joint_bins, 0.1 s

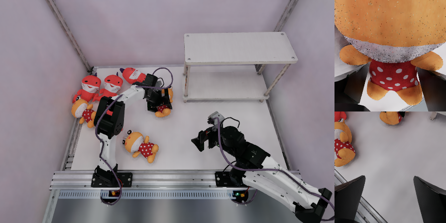R joints 48 29 29 -24 6 15, 169 -132 164, 68 60 -42, 58 -79 -20, 91. L joints -24 122 91 -35 20 -29, 391 49 36, 20 -47 -86, -3 -88 47, 90. Camera -170 -1 958, 50 3 -86, 0 -100 -3

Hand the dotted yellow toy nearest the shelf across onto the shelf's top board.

128 128 128 128 128 128 255 128 128 128 128 128 128 254
